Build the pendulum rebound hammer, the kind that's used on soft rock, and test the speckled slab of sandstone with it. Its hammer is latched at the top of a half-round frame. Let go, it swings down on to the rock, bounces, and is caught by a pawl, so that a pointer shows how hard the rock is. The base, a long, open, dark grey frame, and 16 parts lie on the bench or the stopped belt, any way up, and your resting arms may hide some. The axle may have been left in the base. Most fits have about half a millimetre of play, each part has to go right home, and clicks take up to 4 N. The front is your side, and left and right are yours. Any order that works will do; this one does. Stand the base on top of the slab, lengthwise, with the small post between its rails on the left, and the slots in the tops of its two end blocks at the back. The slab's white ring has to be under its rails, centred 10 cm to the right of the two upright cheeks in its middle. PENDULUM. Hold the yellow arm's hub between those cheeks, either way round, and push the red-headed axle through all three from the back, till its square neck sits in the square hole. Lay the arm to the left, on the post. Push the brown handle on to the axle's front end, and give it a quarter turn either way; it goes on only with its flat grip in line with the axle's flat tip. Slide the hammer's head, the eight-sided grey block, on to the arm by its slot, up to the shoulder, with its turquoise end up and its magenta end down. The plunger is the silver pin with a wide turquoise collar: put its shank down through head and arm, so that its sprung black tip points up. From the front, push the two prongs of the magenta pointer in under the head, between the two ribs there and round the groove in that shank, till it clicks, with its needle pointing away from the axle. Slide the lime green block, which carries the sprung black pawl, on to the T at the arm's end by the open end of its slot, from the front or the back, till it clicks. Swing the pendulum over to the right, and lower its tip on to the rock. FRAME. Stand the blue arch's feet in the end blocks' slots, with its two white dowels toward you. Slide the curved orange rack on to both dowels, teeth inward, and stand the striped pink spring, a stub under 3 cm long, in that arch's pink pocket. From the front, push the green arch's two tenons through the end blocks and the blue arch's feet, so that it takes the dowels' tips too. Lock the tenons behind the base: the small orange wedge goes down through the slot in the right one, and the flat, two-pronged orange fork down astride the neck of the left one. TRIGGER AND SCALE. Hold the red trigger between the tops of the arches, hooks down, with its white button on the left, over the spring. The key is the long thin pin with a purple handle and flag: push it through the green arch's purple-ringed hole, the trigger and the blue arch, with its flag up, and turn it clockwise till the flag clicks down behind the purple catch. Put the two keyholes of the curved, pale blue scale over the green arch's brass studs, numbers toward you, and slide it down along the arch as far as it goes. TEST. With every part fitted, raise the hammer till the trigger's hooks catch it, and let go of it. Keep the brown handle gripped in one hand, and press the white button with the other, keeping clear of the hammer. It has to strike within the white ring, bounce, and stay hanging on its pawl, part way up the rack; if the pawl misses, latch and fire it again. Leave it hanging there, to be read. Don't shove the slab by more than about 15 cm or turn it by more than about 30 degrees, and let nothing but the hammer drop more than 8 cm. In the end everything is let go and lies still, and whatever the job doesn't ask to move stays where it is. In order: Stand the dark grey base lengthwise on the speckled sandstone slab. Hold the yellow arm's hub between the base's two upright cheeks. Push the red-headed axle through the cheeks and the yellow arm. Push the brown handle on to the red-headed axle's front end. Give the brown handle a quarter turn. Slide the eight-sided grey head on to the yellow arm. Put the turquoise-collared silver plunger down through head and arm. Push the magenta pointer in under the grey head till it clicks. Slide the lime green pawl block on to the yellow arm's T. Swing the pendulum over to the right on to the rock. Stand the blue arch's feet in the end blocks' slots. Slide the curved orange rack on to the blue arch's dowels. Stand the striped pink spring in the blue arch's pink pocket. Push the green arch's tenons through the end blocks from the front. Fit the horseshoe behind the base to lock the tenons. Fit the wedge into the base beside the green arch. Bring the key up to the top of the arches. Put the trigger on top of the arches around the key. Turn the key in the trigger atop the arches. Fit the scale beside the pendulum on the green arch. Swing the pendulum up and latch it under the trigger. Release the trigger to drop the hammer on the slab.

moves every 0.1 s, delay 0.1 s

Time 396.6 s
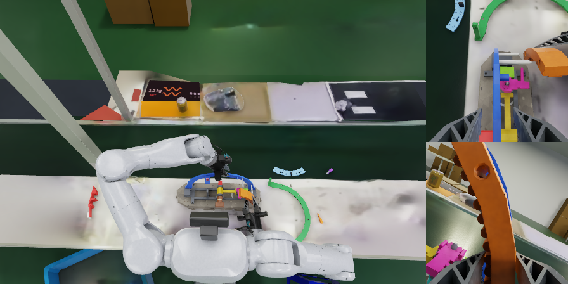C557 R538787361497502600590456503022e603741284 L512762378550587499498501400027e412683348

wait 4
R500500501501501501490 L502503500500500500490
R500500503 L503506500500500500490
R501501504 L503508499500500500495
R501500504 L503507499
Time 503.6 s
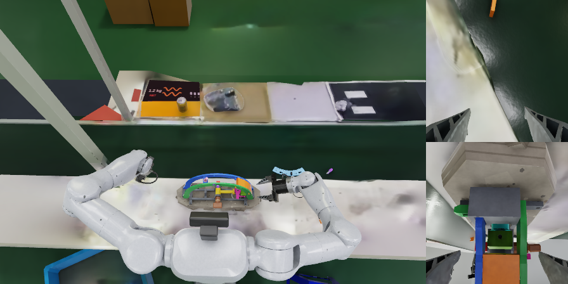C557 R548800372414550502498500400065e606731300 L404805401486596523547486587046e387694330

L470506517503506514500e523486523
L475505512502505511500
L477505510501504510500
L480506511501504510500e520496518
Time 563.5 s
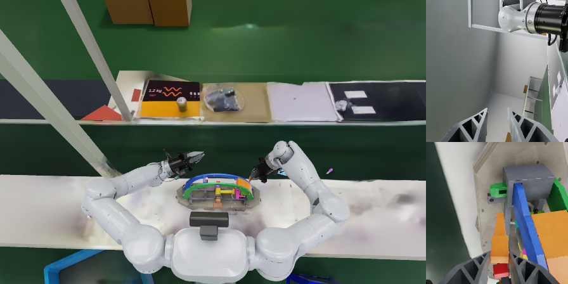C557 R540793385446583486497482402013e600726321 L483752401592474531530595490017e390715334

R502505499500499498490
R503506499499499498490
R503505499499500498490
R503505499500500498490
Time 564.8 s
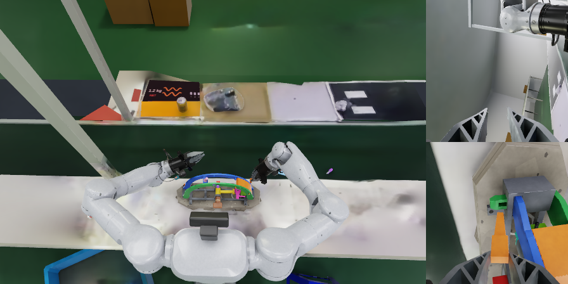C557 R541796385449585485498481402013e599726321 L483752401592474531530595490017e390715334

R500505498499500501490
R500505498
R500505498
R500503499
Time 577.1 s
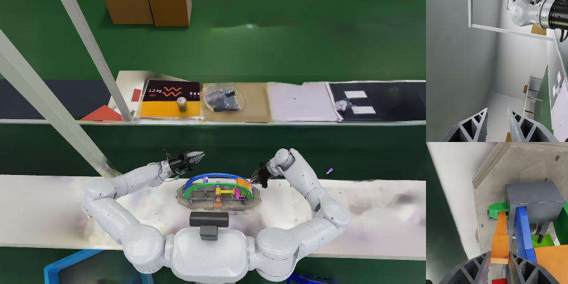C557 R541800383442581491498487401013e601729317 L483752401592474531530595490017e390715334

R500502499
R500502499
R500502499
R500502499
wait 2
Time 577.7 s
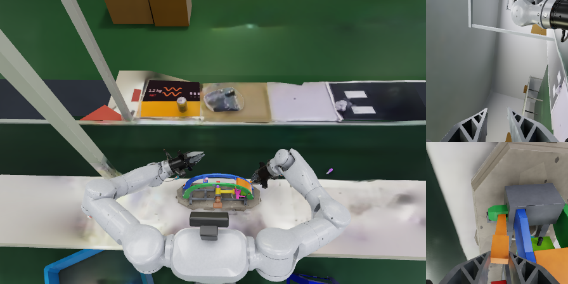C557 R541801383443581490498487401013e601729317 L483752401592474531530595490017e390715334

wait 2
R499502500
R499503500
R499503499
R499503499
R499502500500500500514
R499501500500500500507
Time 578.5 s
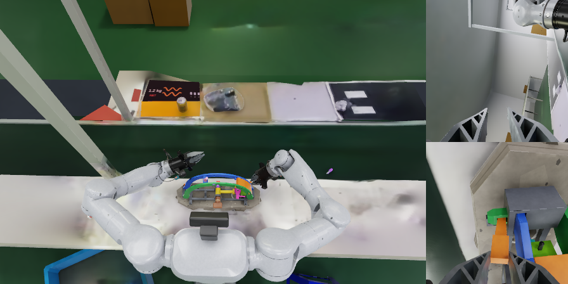C557 R541802383443581490498487401014e601729317 L483752401592474531530595490017e390715334

hold
hold
hold
hold
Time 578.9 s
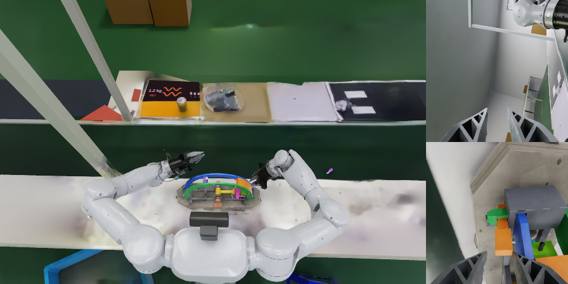C557 R540802383443581490498487401020e601729317 L483752401592474531530595490017e390715334

hold
R502497500
R504494501
R506491501
R507490502
R503494500
R499497498
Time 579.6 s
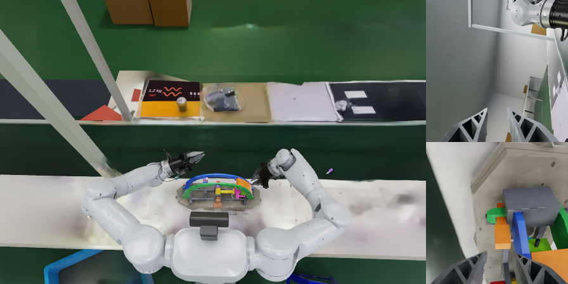C557 R542800383443581490498487401020e602729316 L483752401592474531530595490017e390715334

R497499497
R498500497
R499500498
R500500499500500500480
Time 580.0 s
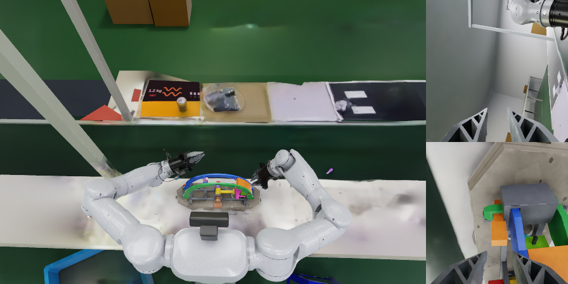C557 R541800382443582491498487401020e602728316 L483752401592474531530595490017e390715334

R500500499500500500480
R500499499500500500492
hold
hold
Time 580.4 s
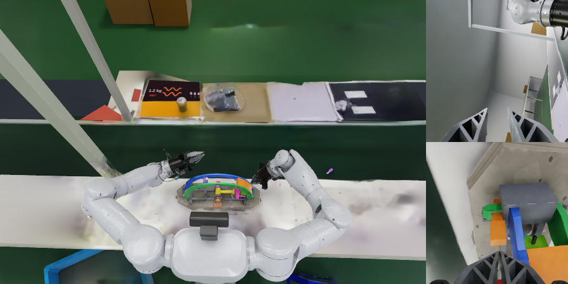C557 R541800382443582490499487401000e602728315 L483752401592474531530595490017e390715334

hold
R500501500
R499503500
R499504500
R499504500
R499505500
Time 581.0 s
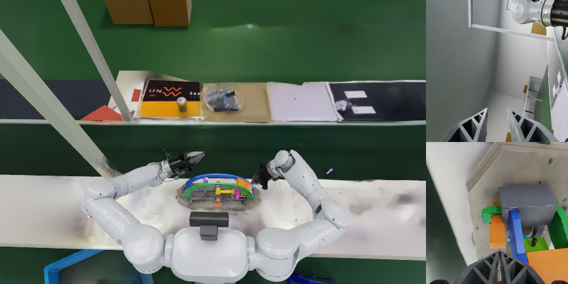C557 R541801382443581491498487401000e602729315 L483752401592474531530595490017e390715334

R499505500
R499505500
R499505500
R499506500
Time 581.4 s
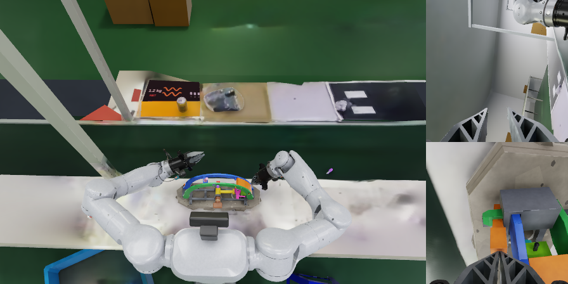C557 R541802382443581491498487401000e602729316 L483752401592474531530595490017e390715334

R499504499
R500504499
R500503499
R500503499
R500503499
R500503499
R500503499
R500503499
R500503499
R500503499
R500503499
R500503499
R500503499
R500499499
R500494499
R504490500
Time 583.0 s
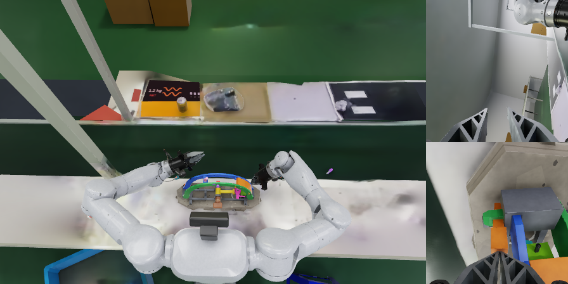C557 R540802381443581490498487401000e602729316 L483752401592474531530595490017e390715334

R507487502
R509485503
R506489503
R506489503
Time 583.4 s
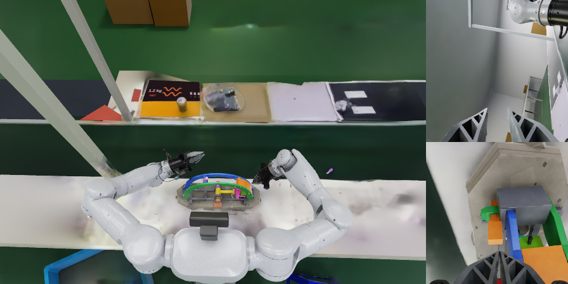C557 R543798382443582490498487401000e603727315 L483752401592474531530595490017e390715334

R506487502
R508484503
R506489503
R507492499500503498500
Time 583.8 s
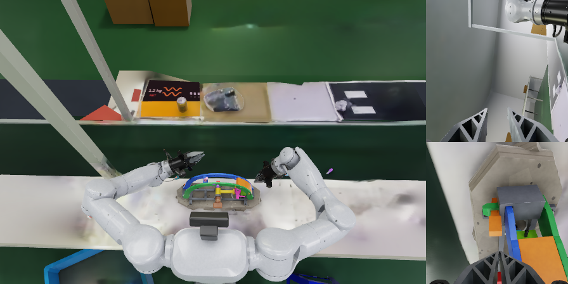C557 R546794382443582490499487401000e604725314 L483752401592474531530595490017e390715334

R510494495499506497500
R510494495499505497500
R511496493498506496540
R510497491498508495540
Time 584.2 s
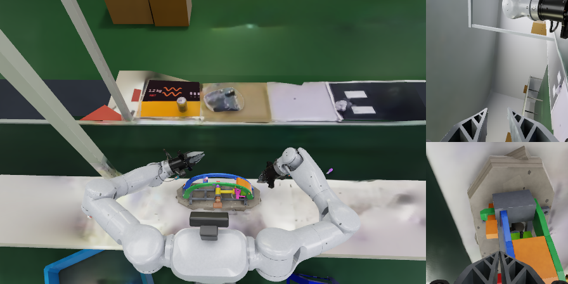C557 R549793380446584492490485402010e606723310 L483752401592474531530595490017e390715334

R511497490498509495536
R510497492498507496516
R510498492499507496505
R510499491499508496500
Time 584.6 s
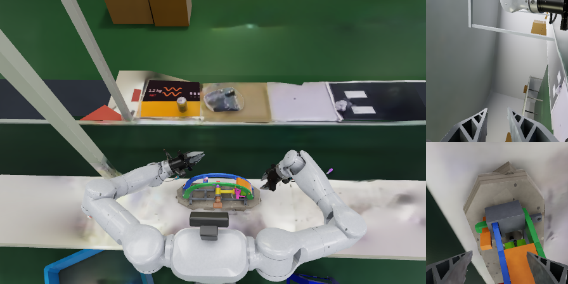C557 R553792376451587496477483404045e608720306 L483752401592474531530595490017e390715334

R511500488498508496500
R511500489498508496500
R511500490499508496500
R512501491499509496500
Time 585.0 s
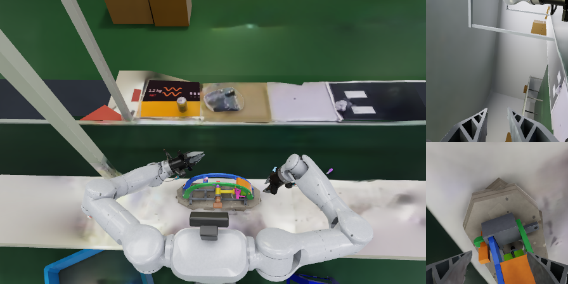C557 R557793372456590500465483408045e610717300 L483752401592474531530595490017e390715334

R513501491498509495500
R511500492499507496500
R511500495499508497500
R515501496499509496500
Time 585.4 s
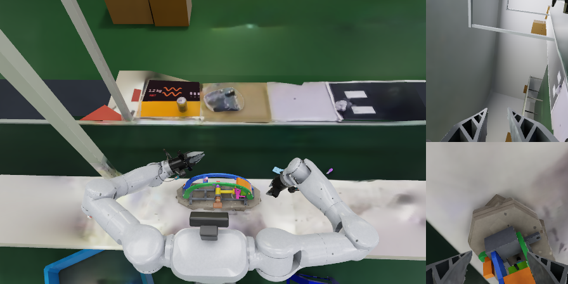C557 R562793369462592503453483413045e611714296 L483752401592474531530595490017e390715334

R516501497499509495500
R512500497499508496500
R512500499500508497500
R514501500500508497500
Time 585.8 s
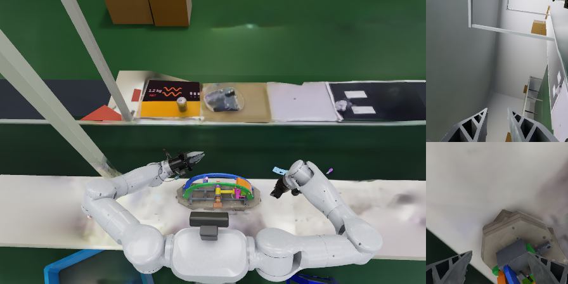C557 R567794369467594506442485420045e612712293 L483752401592474531530595490017e390715334

R516501501500508496500
R514501501500508497500
R514500501500509497500
R515501501500509497500
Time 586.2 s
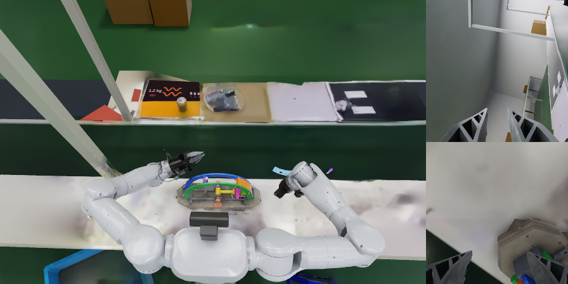C557 R573795369473596509432488428045e612711292 L483752401592474531530595490017e390715334

R515501502500508497500
R515501502500509497500
R510500502500506498500
R510500502500505498500
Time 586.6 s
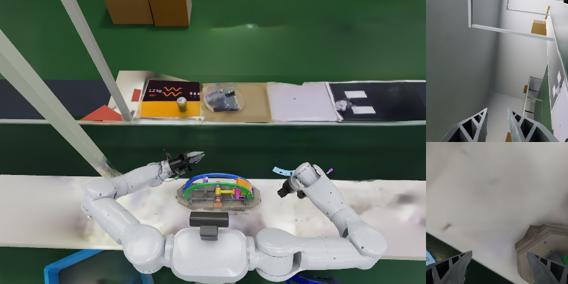C557 R578796369478597512424490436045e613710290 L483752401592474531530595490017e390715334

R513500503501507497500
R516501503501509497500
R516501502501509497500
R510500501500505498500
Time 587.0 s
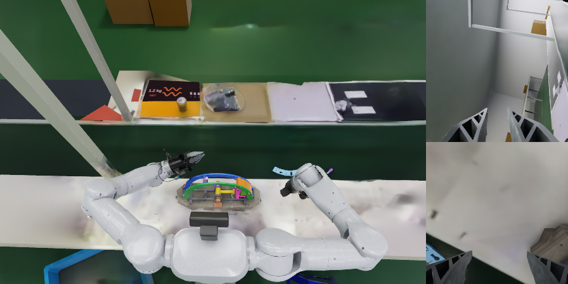C557 R584797371483597515417494445045e613709289 L483752401592474531530595490017e390715334

R510500501500505498500
R513500503501508498500
R515501502501509497500
R516501502501509497500
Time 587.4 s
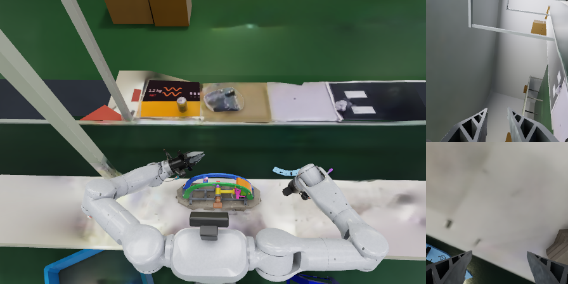C557 R588797371488598517412497453045e613709289 L483752401592474531530595490017e390715334

R510500502501505498500
R511500501501505498500
R513501502502508498500
R516501502502509498500
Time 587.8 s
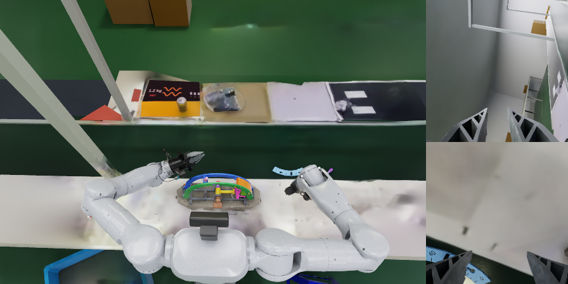C557 R593797372493598520408501462045e613708288 L483752401592474531530595490017e390715334

R516502501501509498500
R510501501501506498500
R509501501501505498500
R512501502502507498500
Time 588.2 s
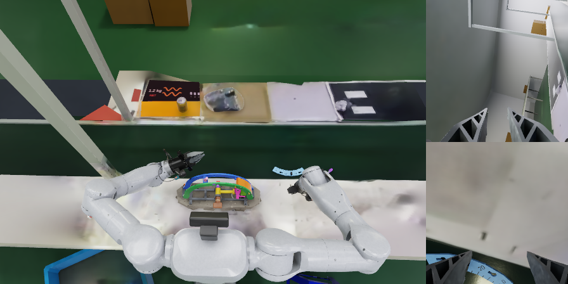C557 R597798372498598522404504471045e613707287 L483752401592474531530595490017e390715334

R515502502502509498500
R516502501502509498500
R510501501501505499500
R510501501501505499500
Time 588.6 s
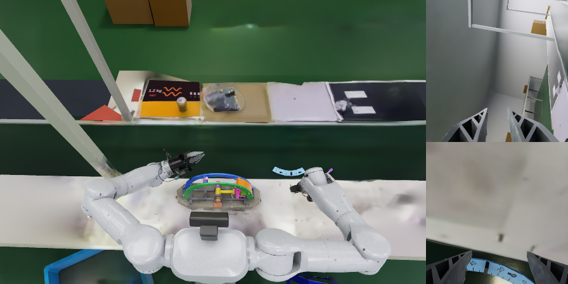C557 R603799373502597524402507482045e613707287 L483752401592474531530595490017e390715334

R513502502502508498500
R515502501503509498500
R515502501503509498500
R510501500501505499500
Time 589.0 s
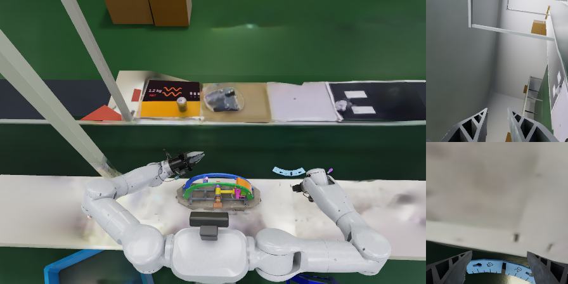C557 R608799374508596527401510494045e613707286 L483752401592474531530595490017e390715334

R510501501501505499500
R513501502503507498500
R515502502503509498500
R515502501503509498500
